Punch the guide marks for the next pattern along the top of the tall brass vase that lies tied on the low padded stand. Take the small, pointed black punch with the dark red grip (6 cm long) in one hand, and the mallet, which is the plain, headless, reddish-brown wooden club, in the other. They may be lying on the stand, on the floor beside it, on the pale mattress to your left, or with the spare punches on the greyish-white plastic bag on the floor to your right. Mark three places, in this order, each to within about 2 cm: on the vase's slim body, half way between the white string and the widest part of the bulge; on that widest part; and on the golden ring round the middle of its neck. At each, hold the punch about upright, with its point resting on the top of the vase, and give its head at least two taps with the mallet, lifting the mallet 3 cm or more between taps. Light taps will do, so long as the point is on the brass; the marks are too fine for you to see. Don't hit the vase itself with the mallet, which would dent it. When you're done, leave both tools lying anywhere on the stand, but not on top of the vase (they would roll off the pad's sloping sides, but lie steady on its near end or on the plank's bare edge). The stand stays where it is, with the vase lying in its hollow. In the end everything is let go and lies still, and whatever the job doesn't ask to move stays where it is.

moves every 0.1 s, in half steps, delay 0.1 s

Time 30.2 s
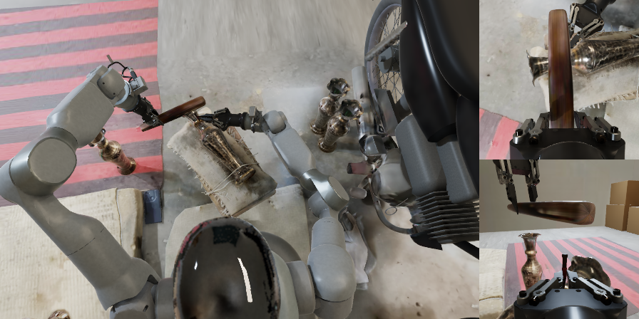C571 R463785395403515517517499599006e575756302 L434763380525596512545500411037e407647291

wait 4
R504476502498504498494 L500478500
R506450503496504496494 L500454500
R516452504491510489494 L498442502
R523464511486518484494 L496446504
R528474505482520484494 L494470501
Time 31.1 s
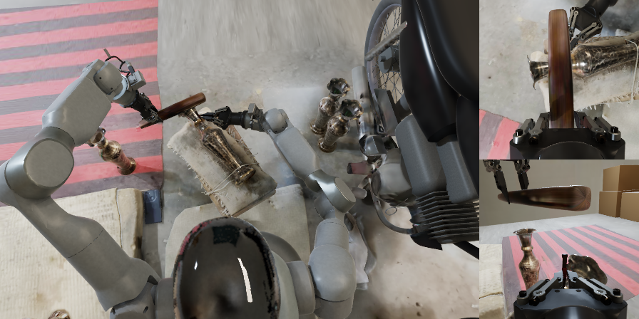C571 R465782395406525522524505597006e580755301 L434755380526596512545499411037e408644290

R528480505482520484494 L494490503
R525478507484520484494 L494500499
R523480507484520484494 L496500500
R523482507482518484494 L496500500
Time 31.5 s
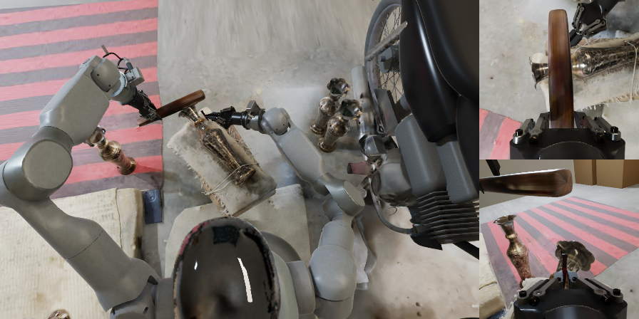C571 R471784396415543531540515590006e587754299 L434753380526596513545500411037e408643289

R523484507482520484494 L496500500
R523484511484520484494 L496500500
R528504503482516478494 L496500500
R536524502481518476494 L496500500
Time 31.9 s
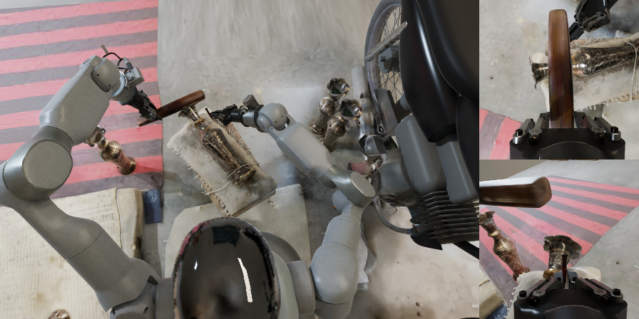C571 R475783397426557535556523580006e592743305 L434753380526596513545500411037e408643289

R534528500481518476495
R530526499481518476495e497386548
R528522503480518478495e481392546
R528526505480518478495
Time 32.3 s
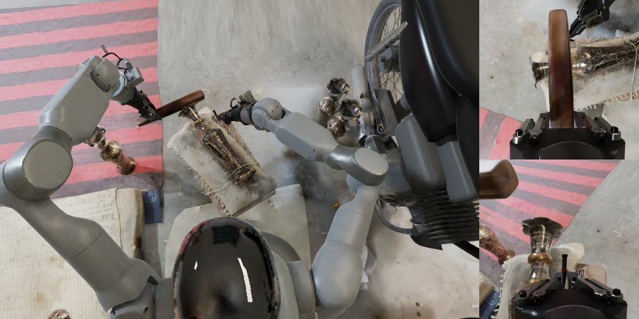C571 R482789398442574534571524567006e595719315 L434753380525596512545500411037e408643289

R524530505480518478495
R520528504480518480495
R521526506480520480495
R523528507480520478495e416412529 Le510494501
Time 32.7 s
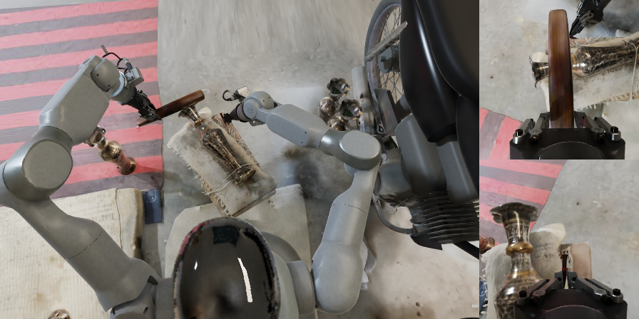C571 R489796398459587528583522552006e586703322 L434753380525596512545500411037e408643289

R523528509480518478495e398408527 Le510494501
R521536512486514478495
R517544510492512483495
R506534505495508491495
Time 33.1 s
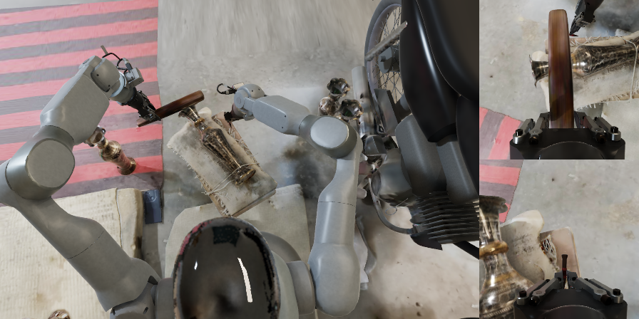C571 R494804399475595520591516538005e569690327 L433753380525596512546499411037e409642289

R496526504
R493520505e482512502
R492520501
R490512503
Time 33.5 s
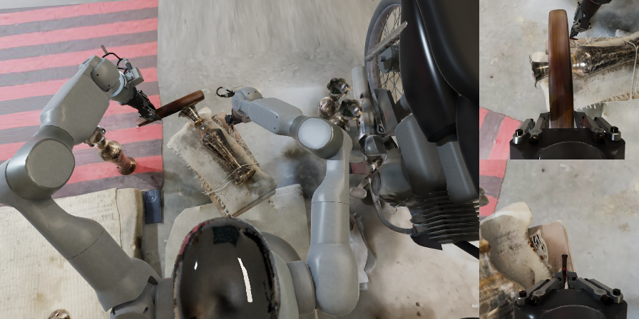C571 R495811399479596519593513535005e563692328 L433753380525596512545499411037e409642289

R488508503
R488500503
R488498503
R488500503e502514500
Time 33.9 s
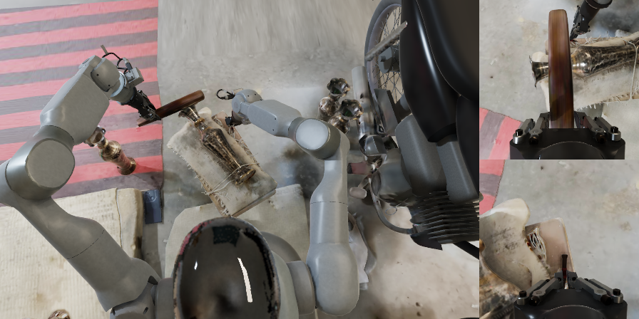C571 R495814399479596519593513535005e562694328 L434753380525596512545499411037e409642289

R488502501e502516500
R486500500
R489498505
R489496505
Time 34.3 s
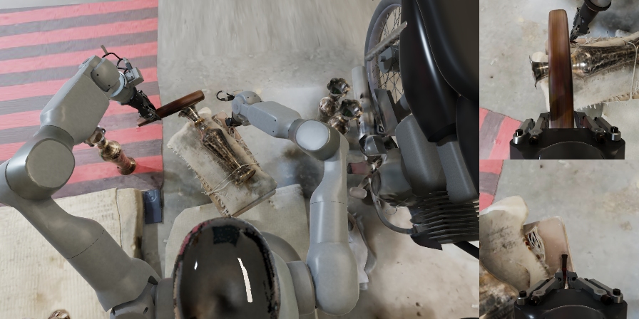C571 R496817399480596519593513535005e563696328 L434753380525596512545499411037e409642289

R488492503
R488488503
R486488502500500502516
R486490502500500502516
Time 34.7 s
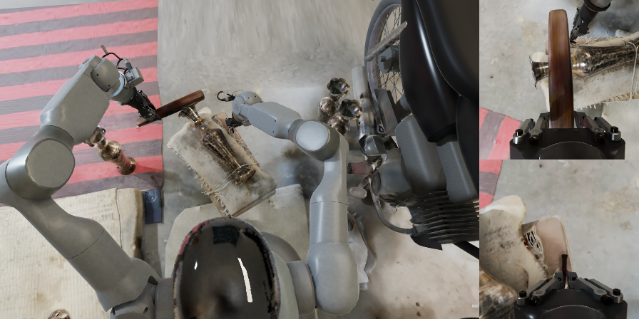C571 R496817399480596519593513535006e563697328 L434753380525596512545499411037e409642289

R486490502500500502514
R488490501500500504505
R488490503
R488490503
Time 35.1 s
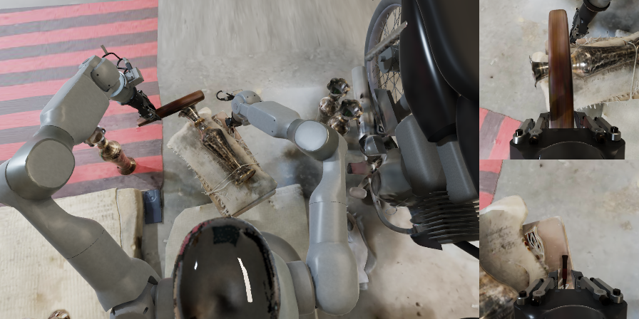C571 R495817399480596518593513535020e562697328 L434753380525596512545499411037e409642289

R490490503
R488490501
R488490501
R488490501
R488490503
R490490503
R492492503
R490492503
R492492503
R492492501
R490492501
R492492501
R492492503
R492492503
R492492503
R492492503
R492500501502500502495
R494510499502500502495
R497516494500500500495
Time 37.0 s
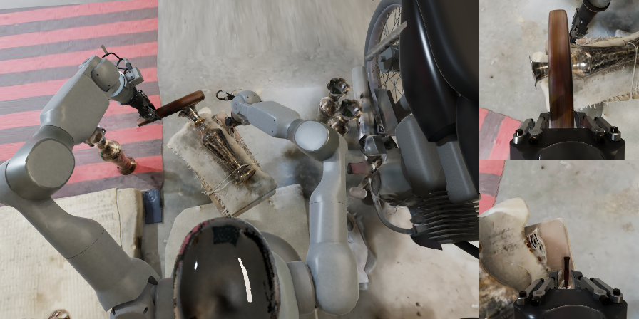C571 R494817399479596519593514535020e562697328 L434753380525596512545499411037e409642289

R499518492
R499514494498500500484
R498508496500500500485
R495506493500500502492
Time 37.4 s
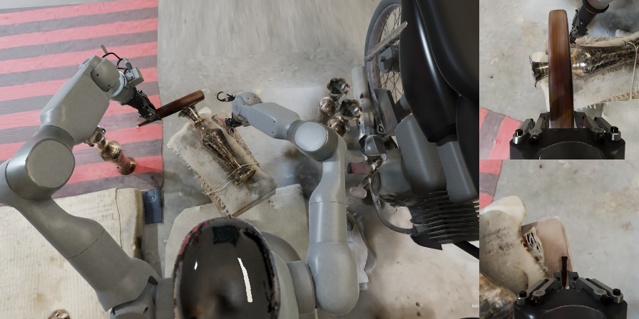C571 R495819399479596519593513535008e562698328 L434753380525596512545499411037e409642289

R493506493500498502492
R493506493498498500492
R495484491
R497464490
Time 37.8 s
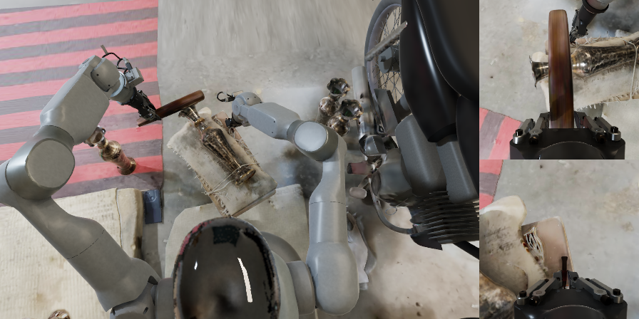C571 R495818399479596519593513535008e562697328 L434753380525596512545499411037e409642289

R501436492
R504420496
R500430496e517444494
R505452494e509456495
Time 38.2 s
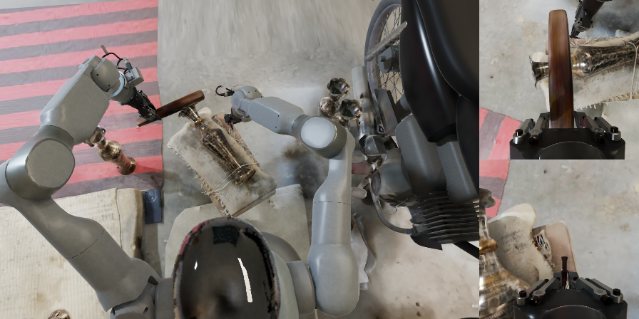C571 R495806398478596519593514535008e565689327 L434753380525596512545499411037e409642289

R507482493e508482497
R504494498e508498499
R500502496e508506501
Re510508501
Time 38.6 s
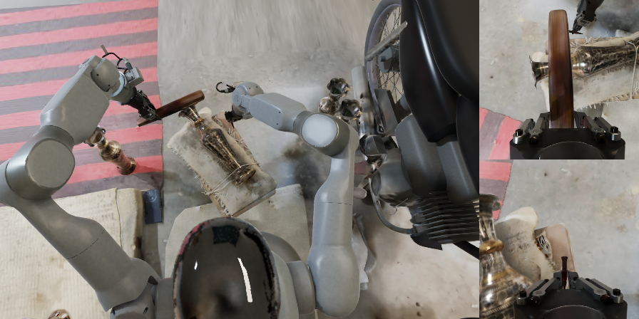C571 R496801398479596519593514535008e565683327 L434753380525596512545499411037e409642289

Re510508501
Re510508501
R494494497505494507492
R490490499511490513492
R490486497516486518492
